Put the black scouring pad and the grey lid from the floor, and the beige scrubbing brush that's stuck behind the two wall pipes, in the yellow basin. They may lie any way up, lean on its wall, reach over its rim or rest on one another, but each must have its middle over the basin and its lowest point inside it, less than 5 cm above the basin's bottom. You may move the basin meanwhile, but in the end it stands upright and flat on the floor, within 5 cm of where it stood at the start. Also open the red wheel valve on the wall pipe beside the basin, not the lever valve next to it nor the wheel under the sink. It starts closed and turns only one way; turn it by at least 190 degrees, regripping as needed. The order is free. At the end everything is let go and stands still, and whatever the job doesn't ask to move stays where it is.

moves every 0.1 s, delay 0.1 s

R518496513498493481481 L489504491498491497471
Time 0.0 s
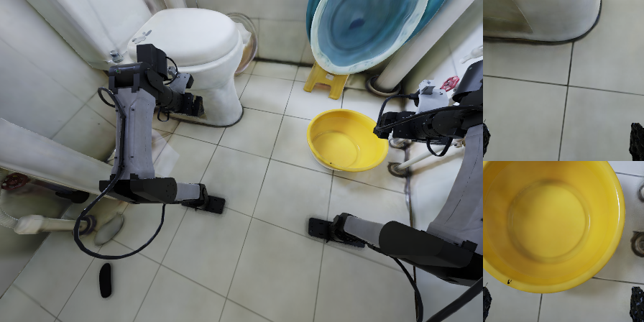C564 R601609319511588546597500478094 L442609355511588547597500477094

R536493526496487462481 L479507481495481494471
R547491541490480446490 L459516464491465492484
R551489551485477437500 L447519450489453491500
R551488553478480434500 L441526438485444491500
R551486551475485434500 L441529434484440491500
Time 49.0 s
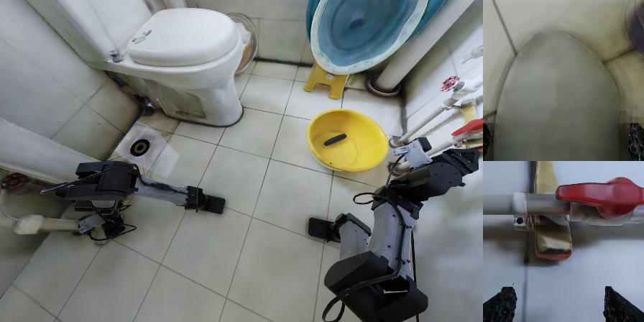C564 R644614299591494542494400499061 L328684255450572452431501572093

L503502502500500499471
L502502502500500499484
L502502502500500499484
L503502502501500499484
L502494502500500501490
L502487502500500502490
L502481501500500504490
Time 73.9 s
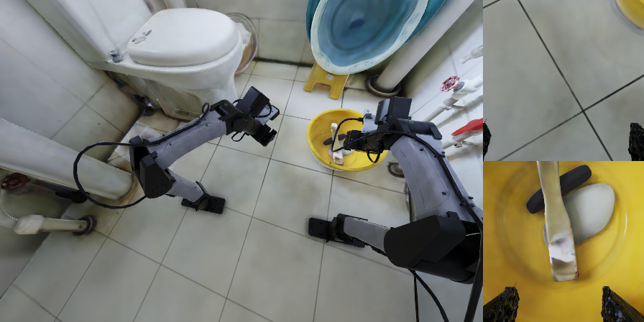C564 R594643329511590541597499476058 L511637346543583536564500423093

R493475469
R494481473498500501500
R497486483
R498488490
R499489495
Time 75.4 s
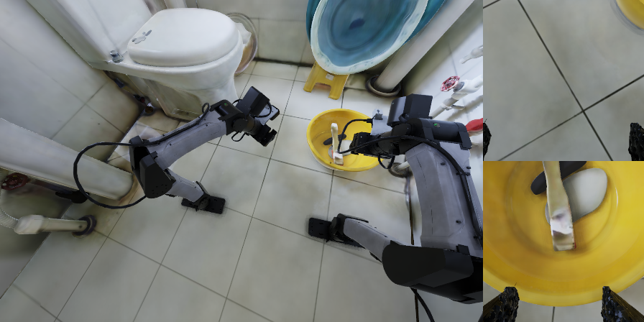C564 R592634320511591539597499475058 L511637346543583536564500423093

hold
hold
hold
hold
hold
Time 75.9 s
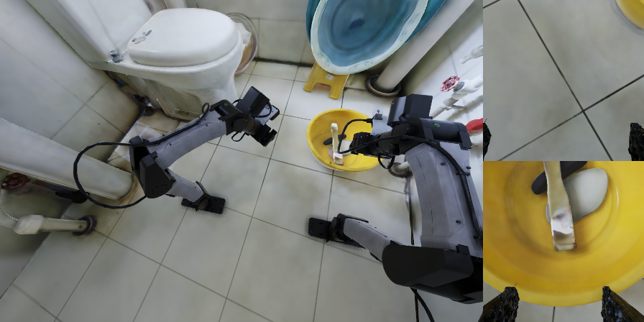C564 R591634320510591540597500476058 L511637346543583536564500423093

hold
hold
hold
hold
hold
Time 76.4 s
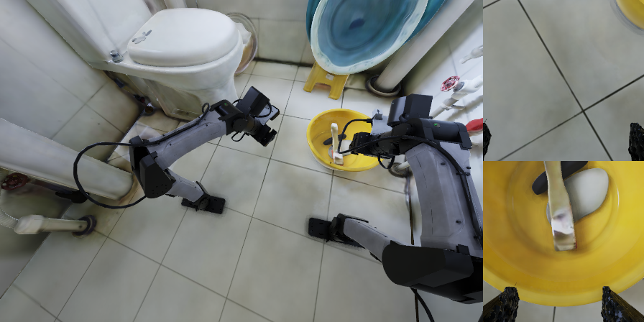C564 R591634320510591540597500476058 L511637346543583536564500423093

done
